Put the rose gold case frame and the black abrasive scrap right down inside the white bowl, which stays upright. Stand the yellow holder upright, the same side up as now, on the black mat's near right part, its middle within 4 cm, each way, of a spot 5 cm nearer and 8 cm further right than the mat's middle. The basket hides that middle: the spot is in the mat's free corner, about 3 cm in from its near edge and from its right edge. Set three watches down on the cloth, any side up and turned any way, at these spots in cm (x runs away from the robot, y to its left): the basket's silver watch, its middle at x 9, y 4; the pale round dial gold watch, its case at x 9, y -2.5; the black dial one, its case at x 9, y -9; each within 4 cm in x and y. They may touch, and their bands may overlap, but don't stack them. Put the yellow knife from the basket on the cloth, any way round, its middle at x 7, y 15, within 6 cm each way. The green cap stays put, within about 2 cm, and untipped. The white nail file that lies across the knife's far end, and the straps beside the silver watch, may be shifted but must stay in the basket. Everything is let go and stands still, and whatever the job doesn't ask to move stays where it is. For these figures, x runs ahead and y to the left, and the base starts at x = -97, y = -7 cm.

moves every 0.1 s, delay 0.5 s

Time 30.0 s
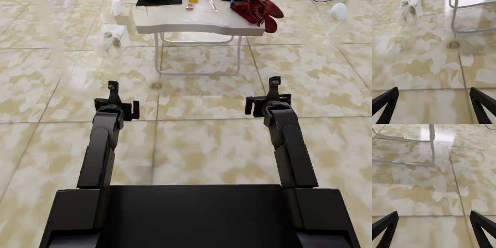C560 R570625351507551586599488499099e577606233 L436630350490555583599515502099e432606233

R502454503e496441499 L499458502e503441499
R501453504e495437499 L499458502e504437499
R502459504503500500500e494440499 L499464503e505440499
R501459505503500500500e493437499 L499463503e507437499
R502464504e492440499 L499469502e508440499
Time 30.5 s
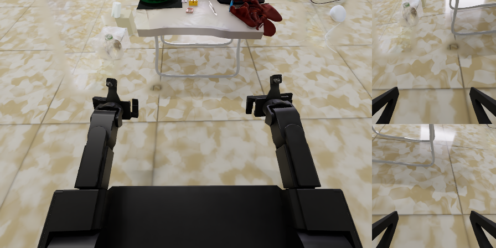C560 R571623351508553585599488499099e578606234 L436626351490556582599514502099e431606234

R501460505503500500500e492436499 L499464503e507436499
R502464505e492439499 L499468503e507439499
R501466505503500500500e492442499 L499471503e508442499
R502463505e492438499 L499468503e508438499
R502467504e492441499 L498471502e508441499
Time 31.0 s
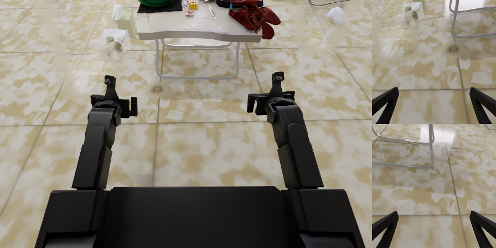C560 R570620353506553585599488500099e579605236 L436623350489556582599514504099e431605234

R502463504e492437499 L498467503e508437499
R502466504e492440499 L498470502e508440499
R502461505e492436499 L498466503e508436499
R502465504e492439499 L498469503e508439499
R502467505503501500500e492442499 L498472503e508442499
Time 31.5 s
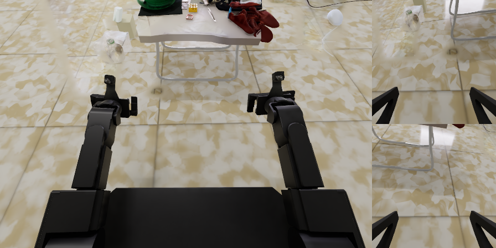C560 R571619355507552585599488499099e579605238 L437622354490555583599514502099e431605238

R502464505e492438499 L498468503e508438499
R501468504e492441499 L498471502e508441499
R501464504e492437499 L498467503e508437499
R502467504e492440499 L498470502e508440499
R502462504e492436499 L499466503e508436499
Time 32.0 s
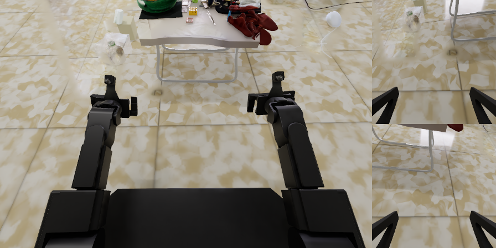C560 R572619351507552585599488499099e581605233 L438622349490555583599514503099e432605233

R502466504e492439499 L498469503e508439499
R502468505e492442499 L499472503e508442499
R502465505e492438499 L498468503e508438499
R502468504e492441499 L498471502e508441499
R502464504e492437499 L498467503e508437499
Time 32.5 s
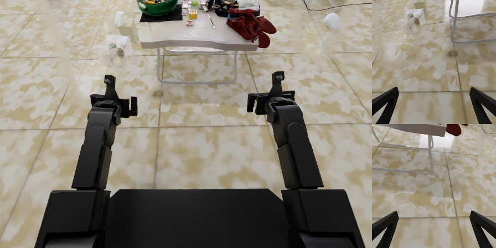C560 R572619351507553585599488499099e581605234 L438622350489556582599514503099e432605233

R502467504e492440499 L498471502e508440499
R502463504e492436499 L498466503e508436499
R502466504e492439499 L498470502e508439499
R502468505e492442499 L498472503e508442499
R502465504e492438499 L498468503e508438499
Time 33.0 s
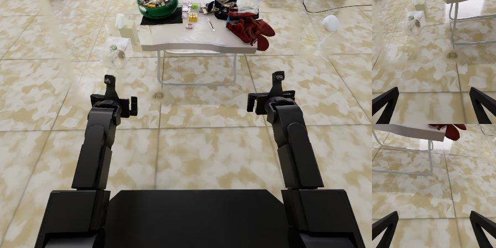C560 R572621353508552585599488498099e581608236 L438625352490555583599514502099e432608235

R502468504e492441499 L498471502e508441499
R502464504e492437499 L498467503e508437499
R502468504e492440499 L498470502e508440499
R502463505e492436499 L498466503e508436499
R502466504e492439499 L498470503e508439499
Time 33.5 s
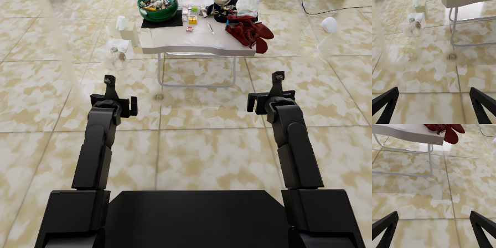C560 R574621345508552585599488498099e581607228 L440624345490555583599514502099e433607229

R501469505e492442499 L499472503e508442499
R501465504e492438499 L498468503e508438499
R502468504e492441499 L499471502e508441499
R502464504e492437499 L498467503e508437499
R503467504e492440499 L498471502e508440499
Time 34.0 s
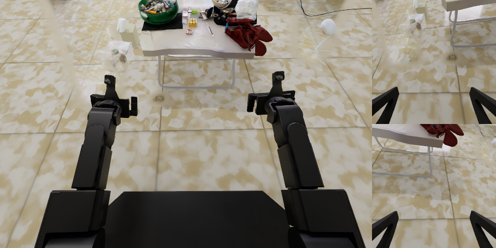C560 R566619348509553585599488497099e572605231 L431622349491556583599514501099e423605233

R502463505e492436499 L498466503e508436499
R502466504e492439499 L498470502e508439499
R502468505e492442499 L498472503e508442499
R502465504e492438499 L498468503e508438499
R502468504e492441499 L498471502e508441499
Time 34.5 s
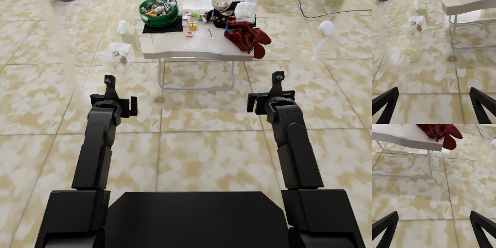C560 R573620350507552585599488499099e581606233 L438623348490555583599514503099e433606232

R502464504e492437499 L498467503e508437499
R502468504e492440499 L498471502e508440499
R502463505e492436499 L499466503e508436499
R502466504e492439499 L498470502e508439499
R502468505e492442499 L499472503e508442499
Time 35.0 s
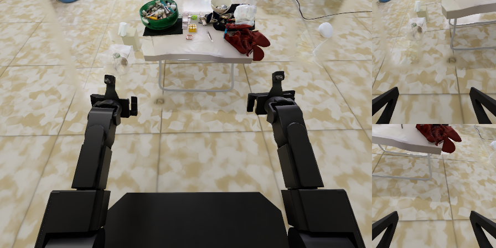C560 R568624353508552585599488498099e576610236 L434627353491555583599514502099e427610236

R502465504e492438499 L498468503e508438499
R502468504e492441499 L498471502e508441499
R502464504e491437499 L498467503e508437499
R502467504e492440499 L498471502e508440499
R502463505e491436499 L498466503e508436499
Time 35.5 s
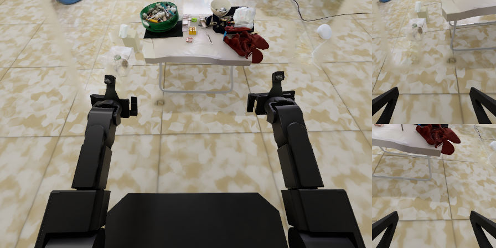C560 R573620353507552585599488500099e582606236 L439623351489555583599514504099e434606234

R502466504e491439499 L498470502e508439499
R502468505e492442499 L498472503e508442499
R502465504e492438499 L498469503e508438499
R502468504e492441499 L498471502e508441499
R502464504e492437499 L498467503e508437499
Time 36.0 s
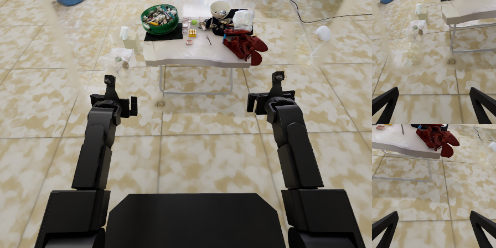C560 R572619350507552585599488499099e580605233 L438623348490556582599514503099e432605232

R502467504e492440499 L498470502e508440499
R502465504e492439499 L498469503e508439499
R502469504e492442499 L498472503e508442499
R502472504e492445499 L498475503e508445499
R502475504e492448499 L498477502e508448499
